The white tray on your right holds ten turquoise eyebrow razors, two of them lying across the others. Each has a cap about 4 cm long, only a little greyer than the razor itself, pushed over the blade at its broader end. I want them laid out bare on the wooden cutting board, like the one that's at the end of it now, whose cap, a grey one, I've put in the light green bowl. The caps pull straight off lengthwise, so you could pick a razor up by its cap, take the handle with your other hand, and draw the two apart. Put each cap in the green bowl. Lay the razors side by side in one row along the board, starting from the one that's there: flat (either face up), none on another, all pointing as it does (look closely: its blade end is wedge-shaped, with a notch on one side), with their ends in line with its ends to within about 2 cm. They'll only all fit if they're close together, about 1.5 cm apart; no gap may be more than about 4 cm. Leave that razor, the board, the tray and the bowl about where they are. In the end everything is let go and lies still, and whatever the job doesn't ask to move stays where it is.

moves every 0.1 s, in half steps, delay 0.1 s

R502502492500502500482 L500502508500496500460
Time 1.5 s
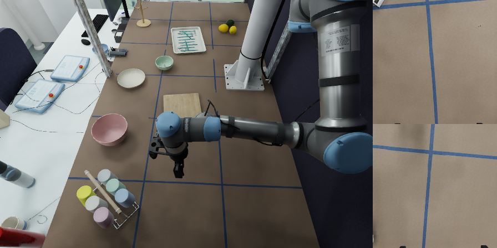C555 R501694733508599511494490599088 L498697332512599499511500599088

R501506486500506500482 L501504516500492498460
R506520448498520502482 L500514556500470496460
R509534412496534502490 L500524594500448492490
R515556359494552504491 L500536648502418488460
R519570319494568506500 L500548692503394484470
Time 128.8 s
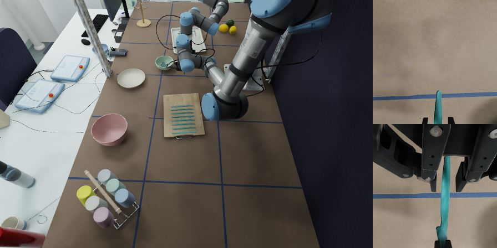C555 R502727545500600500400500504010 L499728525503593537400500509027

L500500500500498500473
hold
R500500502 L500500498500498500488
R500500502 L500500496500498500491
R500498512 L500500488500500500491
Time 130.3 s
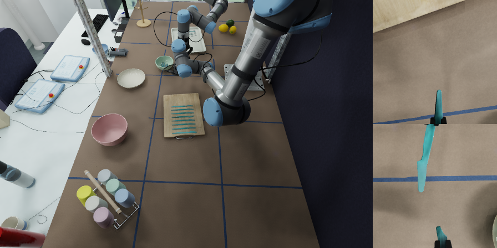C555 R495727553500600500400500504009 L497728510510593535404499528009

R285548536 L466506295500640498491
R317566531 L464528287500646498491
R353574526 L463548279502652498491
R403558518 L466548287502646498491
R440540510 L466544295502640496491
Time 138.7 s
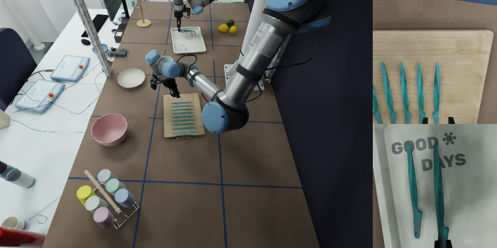C555 R485737667500600500497500400010 L489726461537593503491500600027

R520436355500554500490 L525446621500414500500
R527464309500572500490 L530466655500392502500
R524482337500560500490 L529480635500408500500
R527492319500566500490 L534490647500398500500
R521496367500548500490 L528496613502420498500
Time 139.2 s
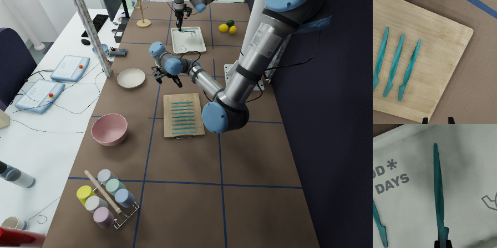C555 R488727646500600500470500404010 L492718477532593517452500588027

R522498343500558500490 L531498633502406498500
R525500317500568500490 L534500653502392498500
R530500285500580500490 L537500675502378500500
R533500261500588500490 L539498691502368500500
R536500246500594500490 L537496677502378500500
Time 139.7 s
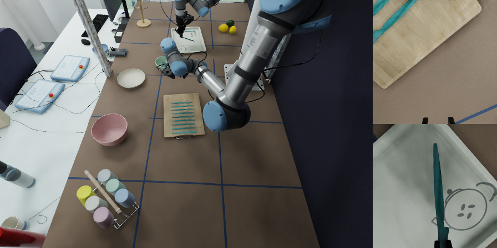C555 R491727621500600500441501419010 L496718498519593530415500552027

R538500240500596500490 L534496657504392500500
R538500238500596500490 L527496617504420500500
R538502238500598500490 L519496579504448500500
R538500240500596500490 L512496548502470500500
R538500242500596500490 L507498526502484500500
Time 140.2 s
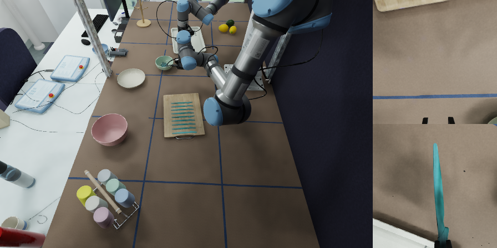C555 R496727582500600500409500458010 L500718518502593536400500505027

R533500273500584500490 L505498516502494500500
R530500303500572500490 L504500508
R523500359500552500490 L504498506
R516502405500534500490 L504500504
R510502446500520500490
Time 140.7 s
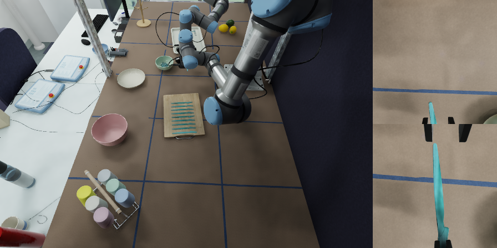C555 R501727550500600500400500497010 L501718520500593537400500500027

R505502470500510500490
R503502486
R502502492
R502502496
hold
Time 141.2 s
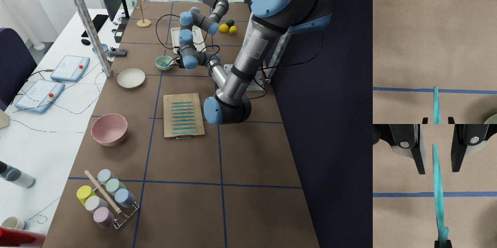C555 R501727545500600500400500504010 L501718521500593537400500500027

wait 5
L498504502
L498506504
L500522512498498500500
L501536520500496500500
L503548526
L505556532500494500500
L505548528
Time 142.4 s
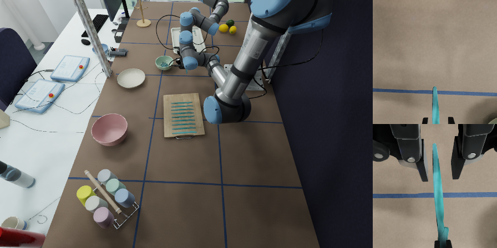C555 R502727545500600500400500504010 L501722522500593537400500500027

L505538522
L503524516
L502514510
L502508506
L502504504
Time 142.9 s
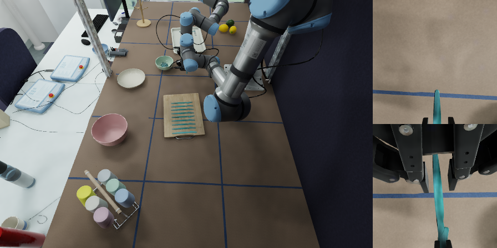C555 R502727545500600500400500504010 L501727525499593537400500498027

L500502504
hold
L500500502500500500473
L500500500500498500473
L500500500500498500473
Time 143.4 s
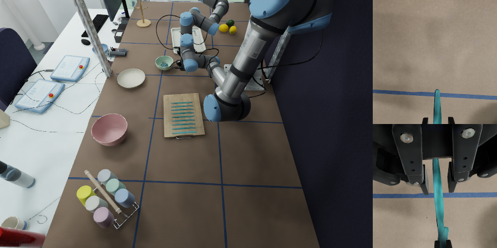C555 R502727545500600500400500504010 L501727525499593537400500498027

hold
R500500502 L500500498500500500488
R500500502 L500500496500500500491
R498500512 L499500486500500500491
R499500522 L501500478500500500491
R499500534 L501500466
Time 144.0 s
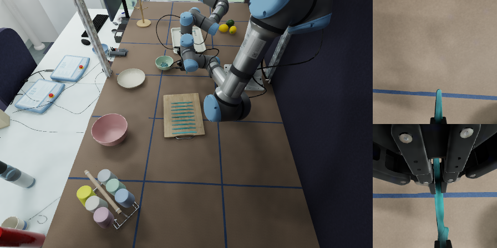C555 R502727545500600500400500504010 L502727525499593537400500497009

R498500542 L500500456
R494500540 L498498454500504500491
R491500534 L496498454500508500491
R459500528 L488498436500532500491
R429500521 L481498421500554500491
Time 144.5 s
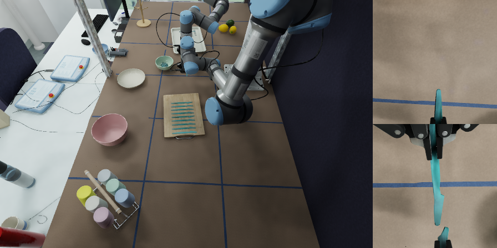C555 R501727550500600500400500504010 L502727520499593537400500498009

R373502521 L472498391500586500491
R327500521 L465500365500612500491
R293516520 L460500345500630500491
R273532523 L455500332500640500491
R297556520 L453518326502646498491
